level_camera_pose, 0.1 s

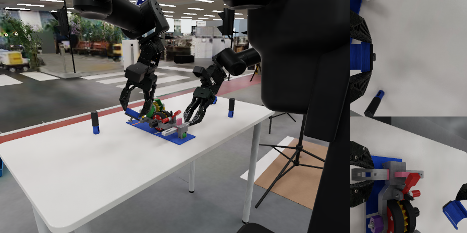R 58 355 908, -48 71 -51, -73 0 69, 22. L -156 278 811, -35 92 16, -90 -37 21, 54. Camera 403, 0 34 94, 100 0 0
R515589477452571449427500569022 L461569453465592516410463521054

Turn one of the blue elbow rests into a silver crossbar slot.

R515589477452571449427500569000 L467569453465592519407464505013
